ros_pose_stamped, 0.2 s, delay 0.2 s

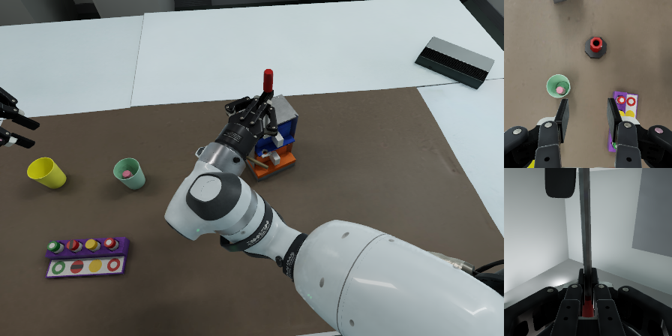R 603 -86 352, 80 -59 12, 59 81 1, 9. L 512 380 393, 4 -49 -87, -100 -7 0, 42. Camera 145 -5 810, 51 -5 -86, -10 -99 0
right_pose: {position: {x: 0.6033, y: -0.0860, z: 0.3519}, orientation: {x: 0.208, y: 0.628, z: -0.231, w: 0.713}}
right_gripper: {position: 0.0093}
left_pose: {position: {x: 0.5118, y: 0.3798, z: 0.3934}, orientation: {x: 0.709, y: -0.658, z: 0.187, w: 0.173}}
left_gripper: {position: 0.0417}

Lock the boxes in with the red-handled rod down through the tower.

right_pose: {position: {x: 0.6006, y: -0.0871, z: 0.3325}, orientation: {x: 0.205, y: 0.631, z: -0.227, w: 0.713}}
right_gripper: {position: 0.0000}
left_pose: {position: {x: 0.5115, y: 0.3797, z: 0.3935}, orientation: {x: 0.708, y: -0.659, z: 0.187, w: 0.173}}
left_gripper: {position: 0.0414}
